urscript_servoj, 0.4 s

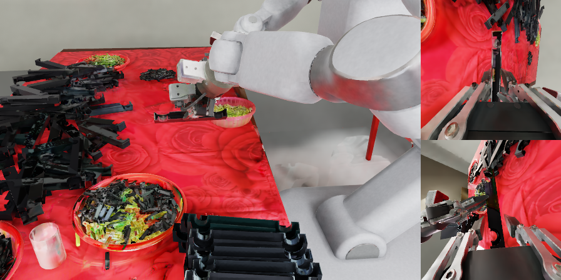R joints -79 39 6 115 93 -20 8, 352 -84 143, 49 66 -57, 4 -67 -74, 47. L joints 22 -49 49 -108 -119 5 -34, 403 -59 148, 35 -62 -70, 4 -73 68, 22. Camera 385 783 551, -5 -87 -50, -100 6 0
servoj([-1.3821, 0.6728, 0.0996, 1.9988, 1.6213, -0.3419, 0.1400]) # right
rq_move(120) # right
servoj([0.3753, -0.8505, 0.8568, -1.8908, -2.0773, 0.0848, -0.5924]) # left
rq_move(192) # left

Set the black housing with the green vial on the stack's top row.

servoj([-1.6443, 0.4555, 0.2688, 2.0881, 1.6944, -0.2307, 0.0636]) # right
rq_move(115) # right
servoj([0.3484, -0.7814, 0.8669, -1.9489, -2.0747, 0.1301, -0.6515]) # left
rq_move(255) # left
